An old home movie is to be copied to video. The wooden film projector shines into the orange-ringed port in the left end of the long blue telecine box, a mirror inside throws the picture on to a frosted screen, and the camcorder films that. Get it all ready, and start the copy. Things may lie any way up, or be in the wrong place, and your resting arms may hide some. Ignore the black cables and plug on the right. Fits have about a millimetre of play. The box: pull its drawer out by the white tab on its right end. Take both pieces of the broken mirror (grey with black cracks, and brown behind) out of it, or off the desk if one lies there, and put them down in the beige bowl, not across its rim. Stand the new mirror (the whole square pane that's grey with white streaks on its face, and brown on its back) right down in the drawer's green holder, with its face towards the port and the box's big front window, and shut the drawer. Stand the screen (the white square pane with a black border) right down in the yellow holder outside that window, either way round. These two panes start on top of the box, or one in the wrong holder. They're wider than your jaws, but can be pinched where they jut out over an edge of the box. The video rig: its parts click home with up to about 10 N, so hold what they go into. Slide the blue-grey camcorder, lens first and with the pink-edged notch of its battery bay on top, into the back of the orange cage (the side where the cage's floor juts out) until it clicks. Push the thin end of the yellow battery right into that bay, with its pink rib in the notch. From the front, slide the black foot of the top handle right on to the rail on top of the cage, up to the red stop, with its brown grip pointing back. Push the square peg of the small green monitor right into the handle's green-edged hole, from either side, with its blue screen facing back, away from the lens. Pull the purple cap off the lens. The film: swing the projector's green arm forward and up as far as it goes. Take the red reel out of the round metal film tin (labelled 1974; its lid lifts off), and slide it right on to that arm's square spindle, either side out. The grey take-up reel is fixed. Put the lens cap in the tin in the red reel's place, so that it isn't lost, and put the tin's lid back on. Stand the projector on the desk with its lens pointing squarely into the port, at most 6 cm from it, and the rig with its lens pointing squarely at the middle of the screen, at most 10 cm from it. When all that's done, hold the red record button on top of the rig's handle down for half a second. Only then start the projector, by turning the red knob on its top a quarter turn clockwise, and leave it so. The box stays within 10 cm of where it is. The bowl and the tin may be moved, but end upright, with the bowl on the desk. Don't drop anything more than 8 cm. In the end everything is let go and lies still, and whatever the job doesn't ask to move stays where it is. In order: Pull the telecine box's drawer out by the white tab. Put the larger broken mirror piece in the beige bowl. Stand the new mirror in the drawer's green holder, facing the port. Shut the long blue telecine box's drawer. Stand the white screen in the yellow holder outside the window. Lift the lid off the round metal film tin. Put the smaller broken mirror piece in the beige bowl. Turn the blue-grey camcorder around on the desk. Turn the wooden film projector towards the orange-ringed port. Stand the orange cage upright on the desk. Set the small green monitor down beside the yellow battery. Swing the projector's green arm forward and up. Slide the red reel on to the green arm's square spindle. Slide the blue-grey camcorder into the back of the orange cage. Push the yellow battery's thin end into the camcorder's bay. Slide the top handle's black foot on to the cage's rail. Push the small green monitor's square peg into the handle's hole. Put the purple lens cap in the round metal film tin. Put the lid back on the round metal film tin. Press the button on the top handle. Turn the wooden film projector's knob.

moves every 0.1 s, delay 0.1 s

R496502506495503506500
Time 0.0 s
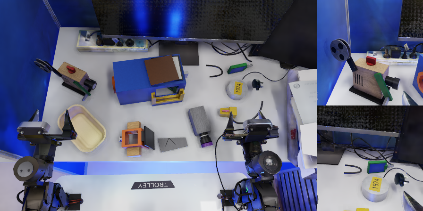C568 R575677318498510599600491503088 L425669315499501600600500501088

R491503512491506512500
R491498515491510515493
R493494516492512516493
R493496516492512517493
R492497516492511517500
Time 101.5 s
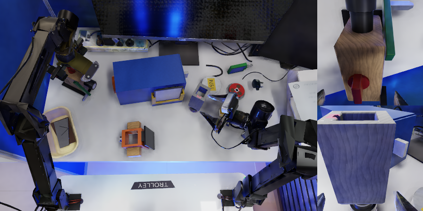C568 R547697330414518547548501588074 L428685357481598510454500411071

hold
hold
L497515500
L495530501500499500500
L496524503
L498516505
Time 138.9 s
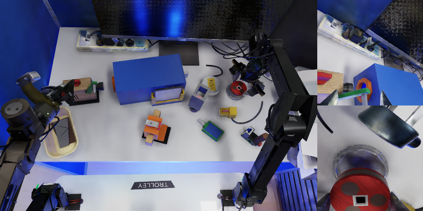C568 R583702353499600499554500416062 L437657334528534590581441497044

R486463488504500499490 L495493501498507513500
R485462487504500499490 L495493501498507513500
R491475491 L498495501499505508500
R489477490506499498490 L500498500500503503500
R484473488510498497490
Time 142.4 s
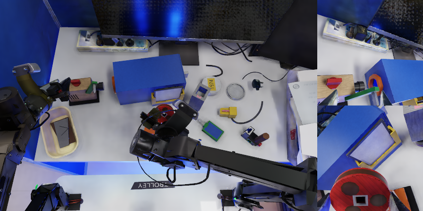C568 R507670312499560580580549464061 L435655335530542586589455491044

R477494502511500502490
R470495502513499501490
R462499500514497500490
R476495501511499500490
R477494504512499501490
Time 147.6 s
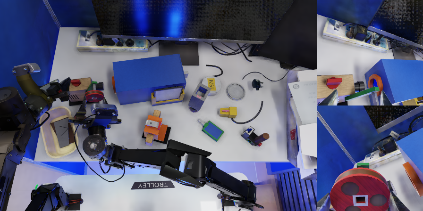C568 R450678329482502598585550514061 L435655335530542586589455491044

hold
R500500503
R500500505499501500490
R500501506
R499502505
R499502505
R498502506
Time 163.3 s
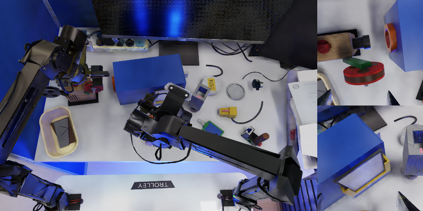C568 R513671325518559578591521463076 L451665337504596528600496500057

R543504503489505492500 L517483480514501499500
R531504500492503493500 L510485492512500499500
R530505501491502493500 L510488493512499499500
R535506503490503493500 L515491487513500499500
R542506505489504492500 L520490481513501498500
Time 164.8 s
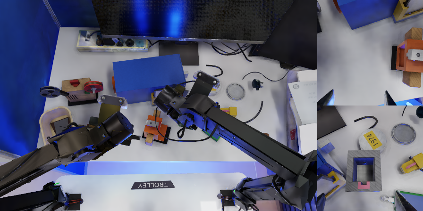C568 R536673328533572562587502451073 L477670303510585551598500481052

L523506496512498494500
L527512491511500494500
L520504499510498494500
L521505501510497494495
L524510500510498494495
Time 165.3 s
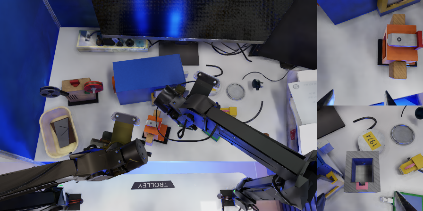C568 R537673328534571562587501451073 L485678296512581558597502477051

L527515497509499494500
L522506501509498493500
L519503504509498492500
L518503505508498493500
L517504505507498494500
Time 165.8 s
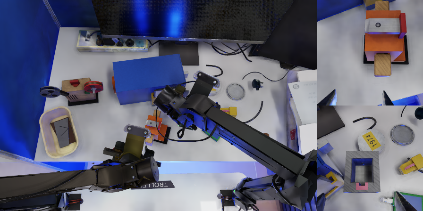C568 R537674328534571562587501451073 L493688293514577562597503474047

L515501505507498493500
L513498506507498493500
L512496506506497494500
L512495507506497494500
L511495507506497494500
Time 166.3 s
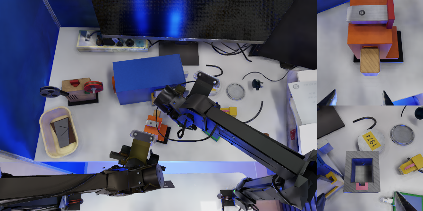C568 R537674328534571562587501451073 L496693291515575564596503473047

L511495507506498494500
L510495506506498494500
L509493507505498494500
L508491508505497494500
L507490508505497494500
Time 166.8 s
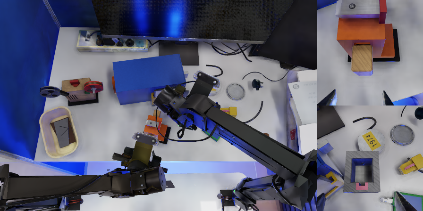C568 R537674328534571562587501451073 L498695291517574565596503472047

L506490508505497495500
L506489508505497495500
L506489508504497495500
L506491506503498495500
L503495503502499497500
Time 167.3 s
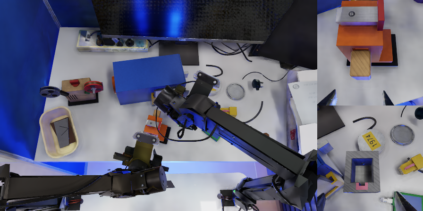C568 R537674328534571562587501451073 L499694292518572567596501473047

L501497502
hold
hold
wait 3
R506509509 L502510511
R511519519 L504520522
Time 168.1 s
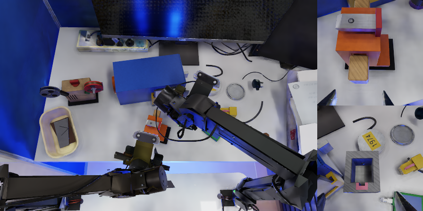C568 R537674329534571562587500451073 L500693293518570569597499475047

R508516517 L505519517
R502512513 L507514511
R501512511 L507513509
R501510508 L505512507
R498507505 L504508503
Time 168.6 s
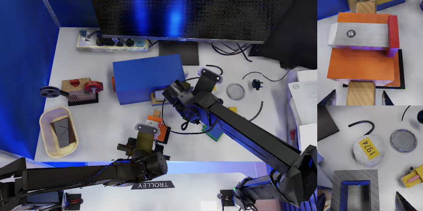C568 R542681336536570562587499450073 L500700301517570569597500476047

R496503502499499502460 L503504500499501501460
R496502500499500502460 L502503498499501501460
R497501500499500502460 L501502498499501501468
R497501499499499502460 L500502499499501501476
R497501499499499502460 L500502499499501501476
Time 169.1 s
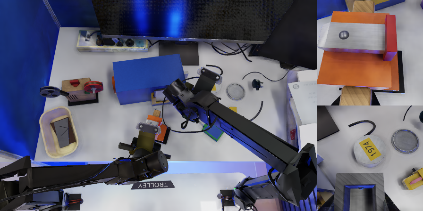C568 R542682337536570562587499451047 L501701302518570569597500476024

R497501499499500502460 L501502498499501501476
R497501499 L501502498
R498501499 L500502499
R498501500
R498501500 L500502498
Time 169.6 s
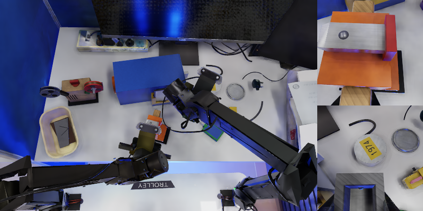C568 R542682336535571561587500451047 L501701302517570569597500475024

L500502498
hold
R499493499499502504490 L500494499
R500484498497504508490 L500487499
R504483496496508511490 L499495498
R509483496497511512490 L500505498502499498490
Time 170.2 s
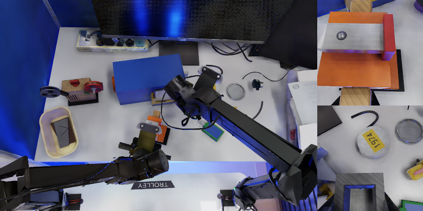C568 R540680335529577556585505448047 L501700301517572567597501474024

R509487492497512513490 L501504499503498497490
R508489490496512514490 L501503500
R508492489496512514490
R508494488496512514490
R508496486496512514490
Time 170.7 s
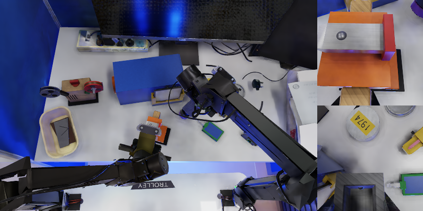C568 R542677330517589542572518432047 L501701301518571569597500475024

R508498484496512515490
R508502482496511515490
R506504482496511515490
R505506483496511515490
R504506483496511515490
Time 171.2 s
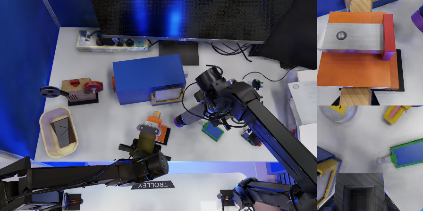C568 R544679321500596529552525418047 L501701301518571569597500475024

R503507483496511515490
R502508483496511516490
R502510484495511516490
R501511485495511516490
R499511485496511517490
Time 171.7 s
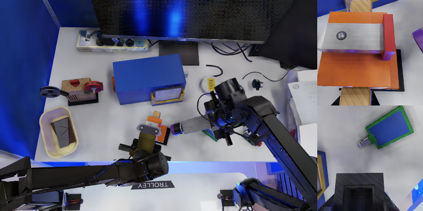C568 R547684311480596519528525407047 L501701301518570569597500475024

R498511485496511517490
R497511487496510517490
R496512488496510518490
R495512490496510517490
R494511492496509517490
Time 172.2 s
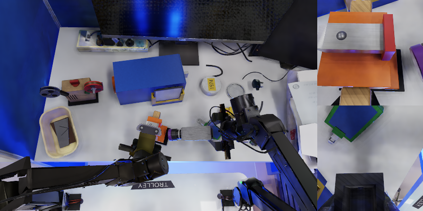C568 R547691303459590515504518402047 L501701301518570569597500475024

R494508495497508515490
R493506497498507514490
R493504499498506512490
R494504500499505511490
R494503500499504510490
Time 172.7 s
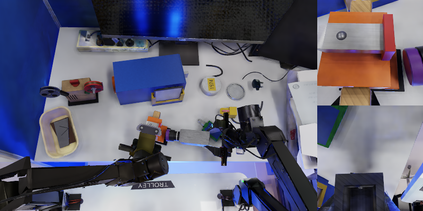C568 R546696300444582515487509401047 L501701301518570569597500475024

R494503500499504510490
R493502501499504510490
R493502502499504510490
R493502503499504510490
R493502502499504510490
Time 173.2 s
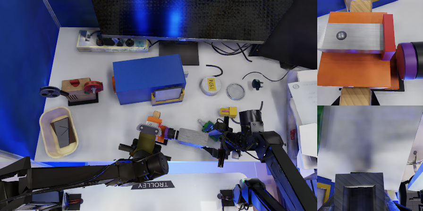C568 R544699299436575516478502402047 L501701301518570569597500475024

R494499502500502507490
R495497502501500504490
R497496502502499503490
R497497501502498503490
R497497501502498503490
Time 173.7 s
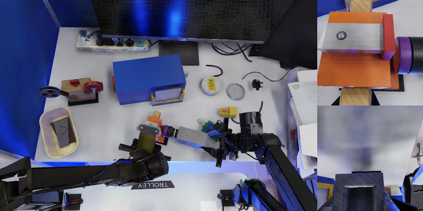C568 R544700300433572517474499403047 L501701301518570569597500475024

R497496500502498502490
R498497500
R499498500
hold
hold
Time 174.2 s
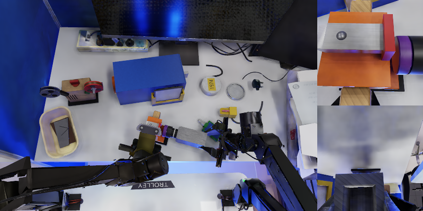C568 R543700300431571517475500403047 L501701301518570569597500475024

hold
hold
R499501499501500505490
R499502499501499510490
R499503498502499513490
R499502498503499513490
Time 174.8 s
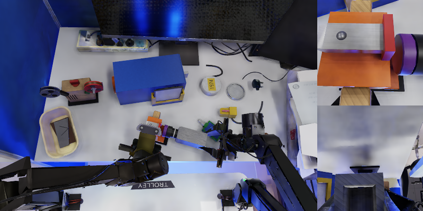C568 R543700300426565517476498403047 L501701301518570569597500475024

R498501498502498511490
R498500499502498508490
R495499500502499505490
R493499500
R495499500
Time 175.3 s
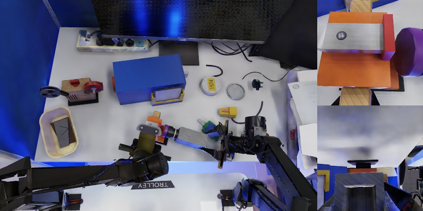C568 R542701299418555518478498403047 L501701301518570569597500475024

R498499500
hold
R499500498
R499500498
hold
hold
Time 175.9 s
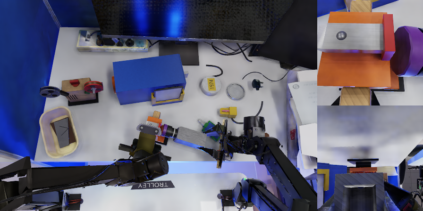C568 R541700300418554518477498403047 L501701301518570569597500475024

hold
hold
hold
R497500503500501499490
R494499505501502499490 L500501500500500500490
R495500507501502498490
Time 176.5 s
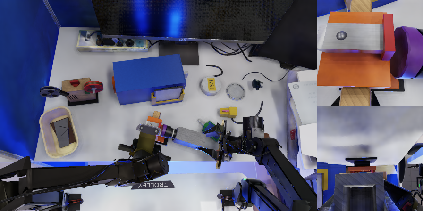C568 R540700299417553518478497403047 L501701301518570569597500475024

R496502506501502498490
R495503506500502497490
R496502505
R495501505 L502501498
R492500505 L503501498
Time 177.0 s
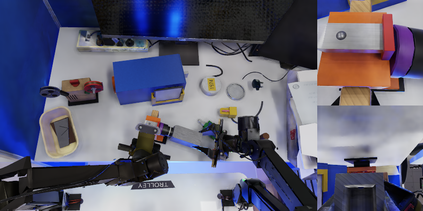C568 R537701300418554518476496403047 L500701302516570570597501477024

R493498506 L503501497
R491496506503499501490 L505501496499503500490
R489495506504499502490 L506501495498503500490
R490494505504499502490 L507501495498504499490
R489493505504498502490 L509501494497505499490
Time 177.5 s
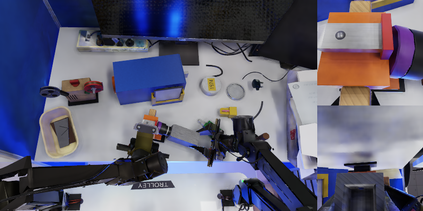C568 R535702301420557520474496404046 L499701302513569571598502480024

R486492505504497503490 L510501494497505499490
R488491505505497504490 L510501493497506499490
R486489505505496504490 L512501492497506498490
R484489506505496504490 L513501492497506498490
R485488505506496504490 L514501491496507497490
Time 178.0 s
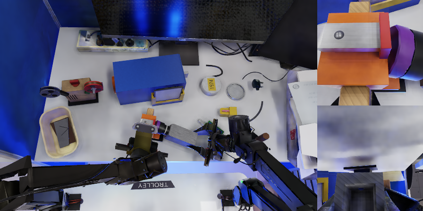C568 R533704301421558520472495404046 L497701303511568572598504481024

R484487506506496505490 L516501490496507497490
R482487506506495505490 L518501490495508496490
R482487505507495505490 L519501489495508496490
R483485505507495505490 L521501488495509495490
R482484505507494506490 L522501488494509495490
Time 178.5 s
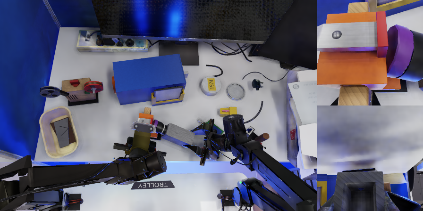C568 R531705302422560520471494405046 L495701304508568573598507483025

R481483506507494506490 L523501487494509494490
R480482507508494507490 L523501487494509494490
R478480508509494507490 L523501487494509494490
R476478509510494508490 L524501487494509494490
R500500500500500500490 L500500500500500500490
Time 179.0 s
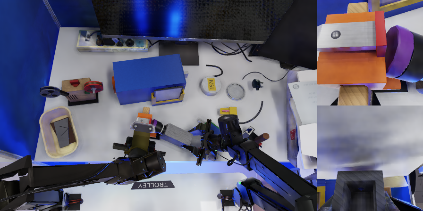C568 R528706302424562520470493405046 L494701304506567574598508484025

R500500500 L500500500500500500490
L502500499
R498499502 L502500499
R498499501 L502500499
R502496500 L502500499
R506493499 L502500499
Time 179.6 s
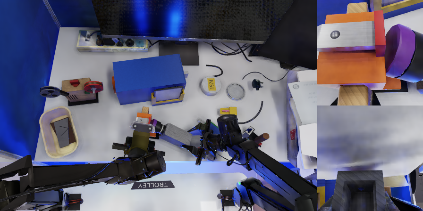C568 R528706302424562519469492405046 L494701305506567574598508484025

R506492501502498497490 L502500499
R506494507503499493490 L502500499
R507495512503498489490 L502500503498502497490
R509496514502498486490 L502499507496503495490
R510497514502497484490 L502499509495504494490
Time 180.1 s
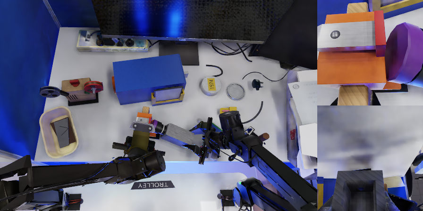C568 R530703302427566515473492404046 L494701305508568573598507483025

R510498513502497484490 L502499510495503493490
R510498512502497484490 L501498507497502495515
R509499511501497485490 L501498504499500497516
R508500509501498488490 L500498502501499499513
R509500509502498489490 L498495504503498499500
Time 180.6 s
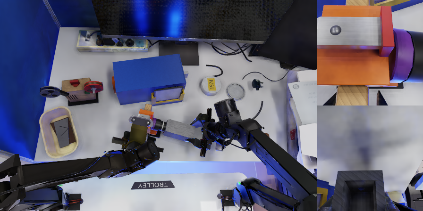C568 R532701306439579511478496403046 L495702307516572567597499477038

R509499509502498489490 L498494505503497499500
R509498511502498488490 L498494505503497499500
R508500508502499491490 L498494505503498499500
R507502506503500494490 L499495504
R506502504502501495490 L500497502
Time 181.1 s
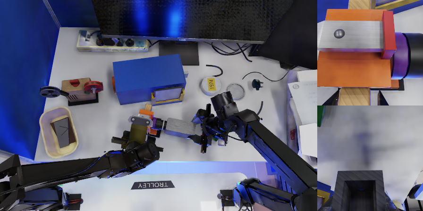C568 R533699308447584508481498402046 L495701307516571568598499478038

R505502505503501495490
R505502505503501496490
R505501506503501496490
R504500505502501497490
R502500504 L499500501505499499500
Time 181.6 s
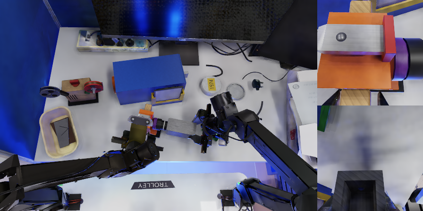C568 R534700309450586509481500402046 L495701308516571569598499478038

R501500502 L499500501510499498500
L500499501513499497500
L502498500513500496500
L502499500513501496500
L502500500512501497500
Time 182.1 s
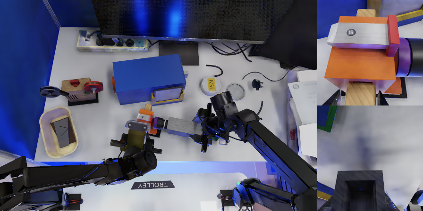C568 R534700309451586510481501402046 L494700308516558580598500480039

L503500500508501498500
L503499500503501499500
L502500499500501500461
L501502499500501500461
L501502499500501500476
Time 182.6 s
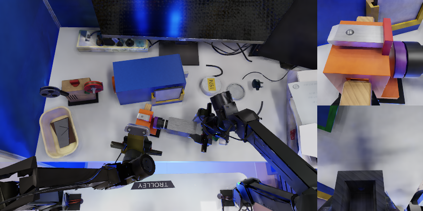C568 R534700309451586510481501402046 L494700308518550585598499480024

L501502499499501500476
L501502499499500500476
L501502499
L500502499
hold
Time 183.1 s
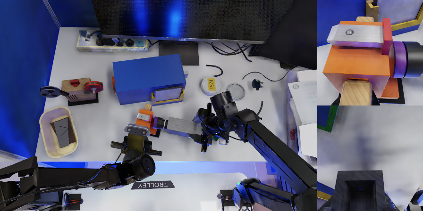C568 R534700310451586510481501402046 L494700308518549585598499480024

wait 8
R500502498499501501490
R499505496498502502490
R498507495497502503490
R497506494497502503490
R497502496498502503490
R498501497
R498499498
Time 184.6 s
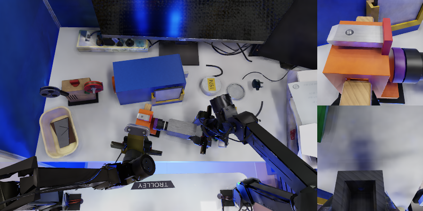C568 R534702308450586510478499402046 L494700308518549585598499480024

R498499498
R498499498
R498499498
hold
hold
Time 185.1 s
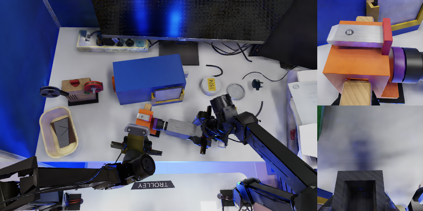C568 R534702308449586509478498402046 L494700308518549585598499480024

hold
hold
R498500502501500499490 L501501499
R496499504502500499490 L502500499500501499490
R494499505 L502500499
R493499506 L502500499
